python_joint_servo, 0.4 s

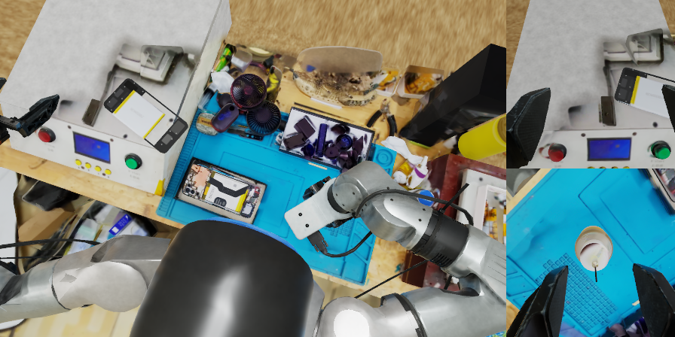R joints -80 -71 76 -42 17 23 70, 162 -88 102, -19 16 -97, 64 77 0, 46. L joints 58 66 106 -14 -65 70 -47, 163 385 268, 85 0 -53, 0 -100 0, 82. Camera 88 7 702, 18 6 -98, 34 -94 0
right.servo_j([-1.392, -1.232, 1.330, -0.737, 0.296, 0.395, 1.227])
right.gripper.move(0.046)
left.servo_j([1.010, 1.159, 1.855, -0.243, -1.135, 1.230, -0.813])
left.gripper.move(0.082)

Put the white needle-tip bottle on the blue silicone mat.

right.servo_j([-1.441, -1.345, 1.235, -0.412, 0.383, 0.022, 1.451])
right.gripper.move(0.048)
